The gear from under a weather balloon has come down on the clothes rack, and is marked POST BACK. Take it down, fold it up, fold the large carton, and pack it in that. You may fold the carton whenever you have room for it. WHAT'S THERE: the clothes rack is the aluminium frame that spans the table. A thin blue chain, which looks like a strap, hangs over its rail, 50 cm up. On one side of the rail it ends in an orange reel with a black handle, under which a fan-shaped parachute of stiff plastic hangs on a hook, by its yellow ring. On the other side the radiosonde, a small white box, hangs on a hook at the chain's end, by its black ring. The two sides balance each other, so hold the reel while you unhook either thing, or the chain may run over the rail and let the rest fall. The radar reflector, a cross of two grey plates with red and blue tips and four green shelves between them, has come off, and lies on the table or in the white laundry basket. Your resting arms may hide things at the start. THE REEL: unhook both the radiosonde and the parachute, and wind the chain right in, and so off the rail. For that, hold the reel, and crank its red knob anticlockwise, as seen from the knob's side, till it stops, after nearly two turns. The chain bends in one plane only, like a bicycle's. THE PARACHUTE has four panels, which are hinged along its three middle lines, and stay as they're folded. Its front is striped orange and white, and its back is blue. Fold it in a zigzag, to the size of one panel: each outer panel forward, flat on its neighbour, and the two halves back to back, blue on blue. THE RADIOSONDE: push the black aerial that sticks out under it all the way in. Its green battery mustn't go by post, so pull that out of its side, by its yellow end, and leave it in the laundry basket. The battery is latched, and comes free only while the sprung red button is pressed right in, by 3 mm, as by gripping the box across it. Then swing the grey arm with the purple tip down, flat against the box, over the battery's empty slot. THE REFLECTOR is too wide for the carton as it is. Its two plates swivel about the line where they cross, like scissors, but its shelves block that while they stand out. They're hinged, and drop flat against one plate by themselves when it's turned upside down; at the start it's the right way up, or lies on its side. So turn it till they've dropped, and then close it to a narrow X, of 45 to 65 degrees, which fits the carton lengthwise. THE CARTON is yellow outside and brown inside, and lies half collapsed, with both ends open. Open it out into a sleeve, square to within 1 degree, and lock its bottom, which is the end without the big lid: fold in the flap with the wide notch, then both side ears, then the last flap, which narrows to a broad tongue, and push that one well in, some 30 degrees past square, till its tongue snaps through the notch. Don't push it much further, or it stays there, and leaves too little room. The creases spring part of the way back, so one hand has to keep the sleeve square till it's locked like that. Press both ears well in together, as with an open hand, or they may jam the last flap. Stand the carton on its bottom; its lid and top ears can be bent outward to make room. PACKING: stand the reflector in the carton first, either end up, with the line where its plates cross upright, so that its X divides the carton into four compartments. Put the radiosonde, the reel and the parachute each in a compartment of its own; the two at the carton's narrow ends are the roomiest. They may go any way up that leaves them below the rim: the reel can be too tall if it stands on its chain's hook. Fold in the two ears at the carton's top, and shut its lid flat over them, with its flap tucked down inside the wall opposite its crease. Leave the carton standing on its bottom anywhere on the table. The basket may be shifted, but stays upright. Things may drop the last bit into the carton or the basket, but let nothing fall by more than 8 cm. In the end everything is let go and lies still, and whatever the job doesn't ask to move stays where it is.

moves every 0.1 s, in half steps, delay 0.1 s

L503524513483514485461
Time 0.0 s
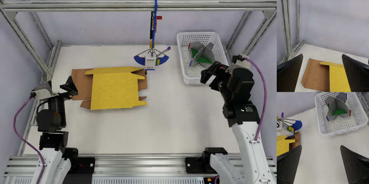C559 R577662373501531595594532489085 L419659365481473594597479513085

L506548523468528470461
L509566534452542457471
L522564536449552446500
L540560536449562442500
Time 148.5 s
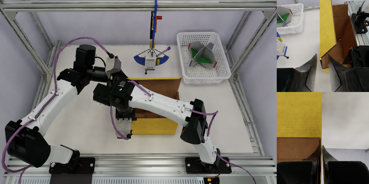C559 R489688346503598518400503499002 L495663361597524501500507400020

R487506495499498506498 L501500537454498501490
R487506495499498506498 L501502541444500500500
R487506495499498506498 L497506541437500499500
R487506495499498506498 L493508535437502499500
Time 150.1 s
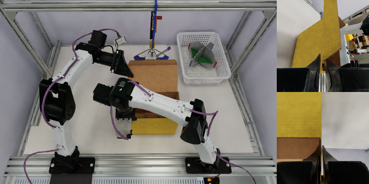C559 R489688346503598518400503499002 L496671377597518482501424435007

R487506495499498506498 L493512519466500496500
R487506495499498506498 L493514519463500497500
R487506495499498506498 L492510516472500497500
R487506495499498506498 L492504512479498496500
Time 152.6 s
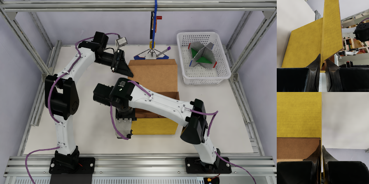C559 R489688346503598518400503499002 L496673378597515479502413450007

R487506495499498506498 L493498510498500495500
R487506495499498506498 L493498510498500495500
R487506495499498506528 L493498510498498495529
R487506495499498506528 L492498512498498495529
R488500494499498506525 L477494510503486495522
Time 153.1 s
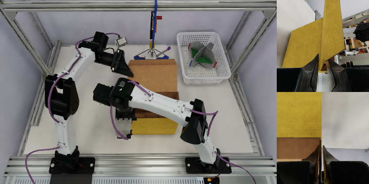C559 R488688346502598519400502499016 L496673378597515479502414450024

R495492493495498504500 L461488509507474495500
R497456492496498516500 L426474513513452497500
R497424489496498529500 L402444533529436497500
R493390487495500554500 L424436542529450497500
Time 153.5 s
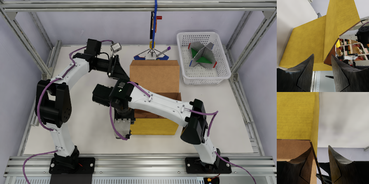C559 R487689346501598520400501499030 L490677376598516491510412454035

R494354486494504576500 L456450541522468496500
R498348483492518586500 L491474534513488497500
R499364484488534584500 L501500521503494499500
R495406484478552572500 L500506513
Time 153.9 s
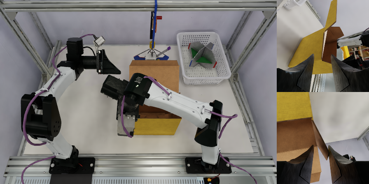C559 R488674345477595519403476502030 L482669381599514510517418446035

R489446486468564562500 L499508511
R489462486462572557500 L500510509
R496458487461576558500 L498510508
R501442485463580562500 L499510506
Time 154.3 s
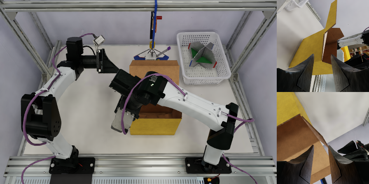C559 R489670344463591519415458532030 L482668381598513511517418446035

R504432484464582565500 L499510506
R503428486463582567500 L499510506
R501432489464582565500 L499510506
R502438492463582562500 L499510506
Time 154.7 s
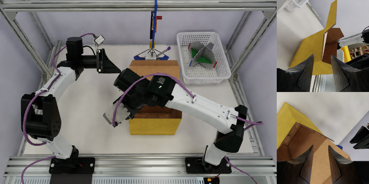C559 R491667342452585522443451565030 L482668381598513511517418446035

R502440492463584562500 L499510506
R505438494463584562500 L499510506
R507436495465586563500 L499510506
R506434497467586564500 L500510504
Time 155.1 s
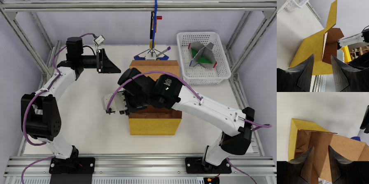C559 R493665340447580529481456588030 L482668381598513511517418446035

R505434496467586564500 L500510504
R505434496467584564500 L500508504
R504434493467584564500 L501506503
R505436494470582563500 L501504503
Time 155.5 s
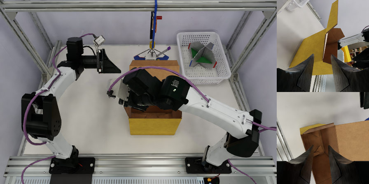C559 R495662340446575539526470592030 L482669382598514512518418446035

R506436497470582561500 L501504503
R503442499480560551500 L501504503
R500448500490540540500 L501504503
R496452498498520530500 L501504503
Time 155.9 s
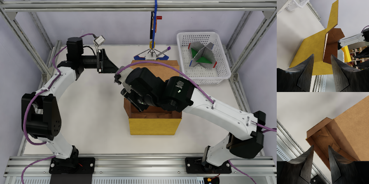C559 R496660340450571549560488579030 L482669382598514512518418446035

R496452495500510527500 L499504502
R496452495503506524500 L499504502
R496454495504504522500 L499504502
R496454495504502522500
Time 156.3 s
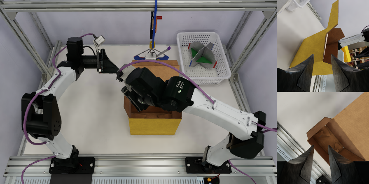C559 R497660340451571550565491576030 L482669382598514512518418446035

R496454495505502521500
R496454495505502521500
R493452496505500521500
R493452496505500521500
R493452496505500521500
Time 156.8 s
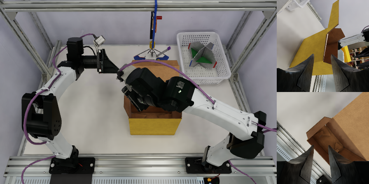C559 R497660340451571551565491575030 L482670382598514512518417446035

R493452496505500521500
R493452496505500521500
R493452496505500521500
R493456496505500521500
R495462497504500518500
R495474497503500513500
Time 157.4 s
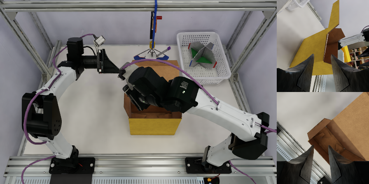C559 R497656340447567552566494575030 L482670382598514512518417447035

R494490499
R492498498
R492500498
R494500499
R493500501
R493500501
R493500501
R510498528497518510500
R526494554496536521500
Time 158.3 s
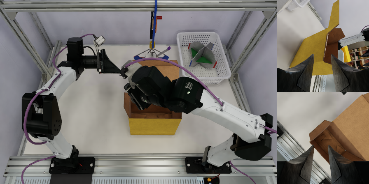C559 R497654340445565553566496575030 L482670382598514512518417447035

R552488590500550527500
R576484618506558532500
R589472625512556533500
R592466622514552534500
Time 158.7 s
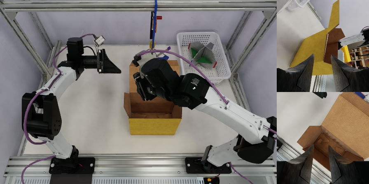C559 R504653351451559564581504558030 L482670382598514512518417447035

R593462616517548533500
R595464612517546532500
R596474606516544526500
R595480603514544525500
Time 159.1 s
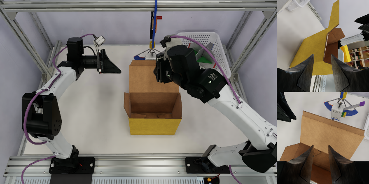C559 R521648369463547580593514534030 L482670382598514512518417447035

R592494604511544522500
R594508605508546520500
R592526604504548518500
R591542608500552518500
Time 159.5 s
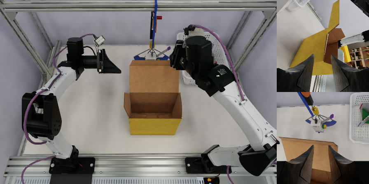C559 R537646384481539590597522511030 L482670382598514512518417447035

R590566610494554515500
R592580609491558513500
R596588602490558511500
R600592594491560509500
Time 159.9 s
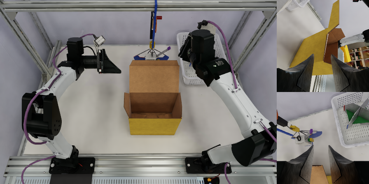C559 R551653399503540592595529485030 L482670382598514512518417447035

R601596588492560507500
R602600582491560504500
R597608577491556500500
R595612574489552494500
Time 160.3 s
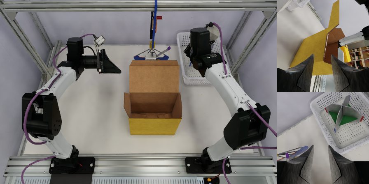C559 R564668412526546585586529458030 L482670382598514512518417447035

R579612573487540486500
R567610571484532478500
R536608570478510468500
R512608569472494458500
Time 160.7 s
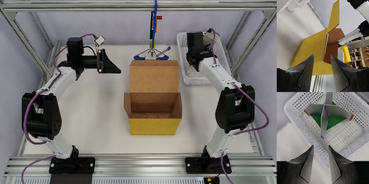C559 R575688422544552574578519440030 L482670382598514512518417447035

R505572547477490466500
R504534527486492475500
R506500510496496487500
R509482509502498492500
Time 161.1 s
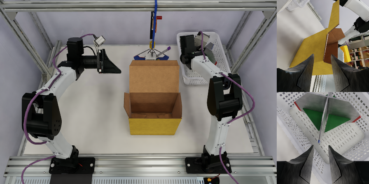C559 R575701428548555569581502442030 L482670382598514512518417447035

R507482508502500492500
R508484506501500494500
R508484506501502494500
R506486505
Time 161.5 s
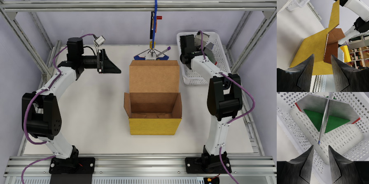C559 R575701428548554570582501443030 L482670382598514512518417447035

R506486505
R507490504
R507492504
R505492503
R505492503
R505492503
R505492503
R505492503
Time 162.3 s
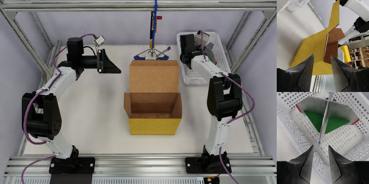C559 R575700428548553570582502442030 L482670382598514512518417447035

R505494503
R504500500
R504506497
R502510496
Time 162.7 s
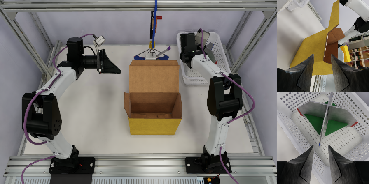C559 R576698429549551570581501442030 L482670382598514512518417447035

R502510496
R502510496
R502510496
R502510496
R502510496
R504520502
R507532508
R511542514
R514546521
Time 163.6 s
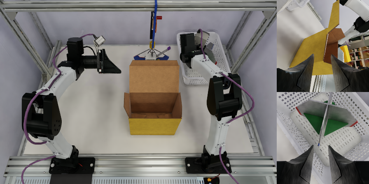C559 R576700429550552570582499442030 L482670382598514512518417447035

R518542525
R522538527
R521530529
R521526529504500505500
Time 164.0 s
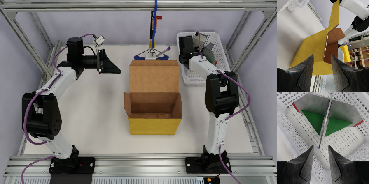C559 R577706431550553568582497442030 L482670382598514512518417447035

R517520529506498505500
R509508525506498505500
R508502524508496506500
R507502526508496506500
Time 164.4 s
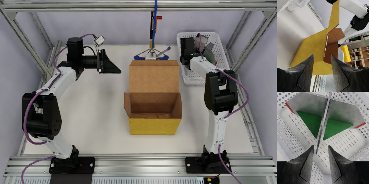C559 R580710433551553567581496441030 L482670382598514512518417447035

R509506527506498505500
R510510528506498505500
R509510522504498505500
R507506517504498505500
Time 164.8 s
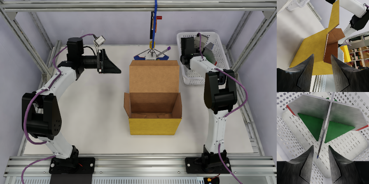C559 R580711435551553568581497442030 L482670382598514512518417447035

R505500516506498505500
R505496516506498505500
R503496515506498505500
R504498513506498505500
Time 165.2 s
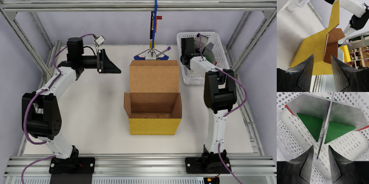C559 R580712435551553568581496442030 L482670382598514512518417447035

R504498513506498505500
R504498513506498505500
R504500513504498505500
R503500513504498505500
R505500512504498505500
R505500512504498505500
R505500512504498505500
R503500511504498505500
R505500512503498506500
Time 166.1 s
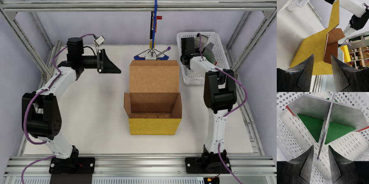C559 R580711436551552568581497442030 L482670382598514512518417447035

R503500511504498505500
R504500509504498505500
R503500508
R503502508
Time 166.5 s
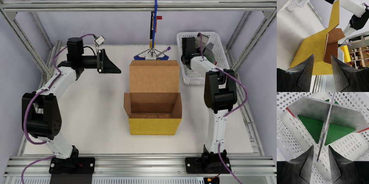C559 R581711436551552569581498442030 L482670382598514512518417447035

R502502505
R502504505
R502504505
R503504504
R503504504
R504504505
R503504504
R503504504501500503470
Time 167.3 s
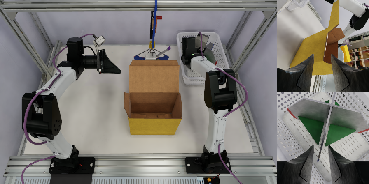C559 R581711437550552569581498442030 L482670382598514512518417447035

R503504504501498503470
R504504505501500503481
R503504504
R504502505
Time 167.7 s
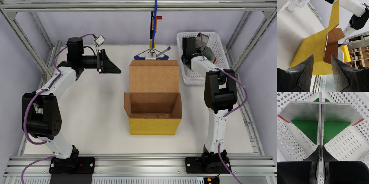C559 R581711437550552569582498442003 L482670382598514512518417447035

R504502505
R504502505
R504502505
R503502504
R503502504
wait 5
R499482502 L495458488513500500500
R499462502 L490418477529500501500
R499430497505498498498 L484380460540502501500
R499400493512500495498 L480346447552506500500
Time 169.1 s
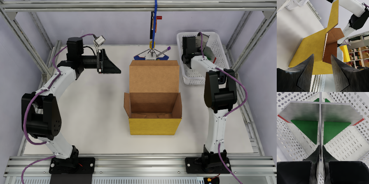C559 R581710437549553569582498443003 L482667381598514511518418446035

R501364485521500490498 L474338437555508497500
R503322477530502486498 L468352436551510497500
R490290459541504494498 L466370440547508497500
R478282439546506502498 L467378442547508497500
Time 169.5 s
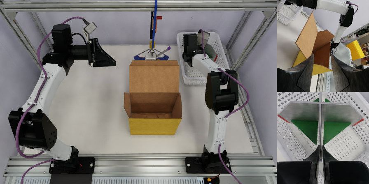C559 R581703437549550571583498444003 L479643374599509510514435425035

R464310409544506519498 L474378437552508500500
R459344393540506532498 L482374430560506502500
R463374380532506543498 L496378417563504504500
R471388373527506548498 L507390409563500504500
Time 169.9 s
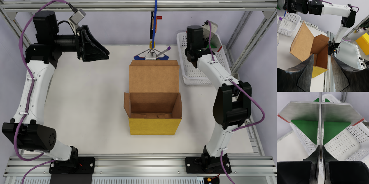C559 R576676427546539580582516445003 L476624367599506508510456411035

R474396367524504553498 L518406399558494505500
R474402363525500556498 L527412395555486503500
R471410361526496559498 L532418395550472499500
R468416362525494560498 L529420400545458492500
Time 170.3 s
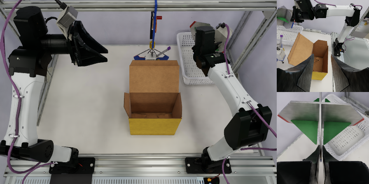C559 R573659409539538584574542447003 L479608350600505508508483402035

R460422364526490563498 L515444445531460492500
R453426370529488567498 L503468495515464492500
R445436375529486569498 L495494545502468496500
R441438384533484571498 L501510564492474498500
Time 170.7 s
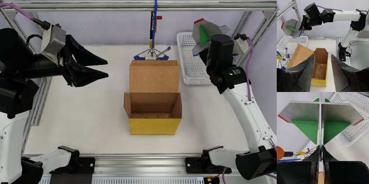C559 R569645390526534591559569458003 L482598331599498515515504401035

R437440395535482572498 L502512553491482500500
R436442406536482575498 L497508537496486500500
R434442419536482575498 L497504528496488498500
R434436427536480577498 L495500518499488497500
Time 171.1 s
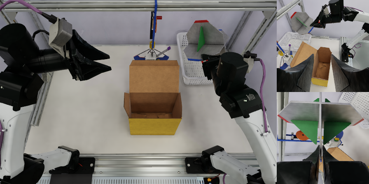C559 R561636373508524597536590474003 L483600338598500520520500402035

R432434436537480580498 L495500518499488497500
R437430438536480582498 L496498516501488498500
R435432439535478584498 L494496515501490498500
R435430439535478585498 L494496515501490498500
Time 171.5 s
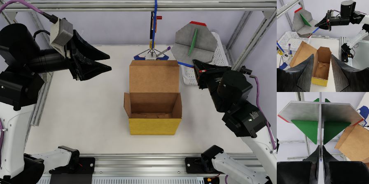C559 R549629362489511599506599490003 L483600338598500521521499402035

R425438441529472583498 L495496513501490498500
R419444440525468583498 L495496513501490498500
R413448433524464580498 L495496513501490498500
R411452424522458579498 L495496513501490498500
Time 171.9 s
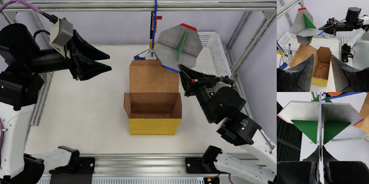C559 R534625353470495595475597497003 L483600338598500521521499402035

R409460415522452575498 L495496513501490498500
R408464407522448570498 L495496513501490498500
R411470398524442562498 L496496512501490498500
R412474387526438559498 L497496510501492498500
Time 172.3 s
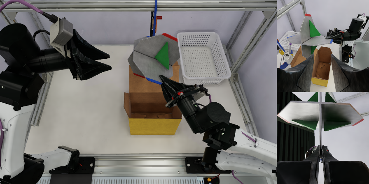C559 R516626341451479585451587494003 L483600339597500522522499403035

R451466412523452548498 L497496505
R487456437518468539498 L499498502
R518450462513482531498
R531450471510490528498
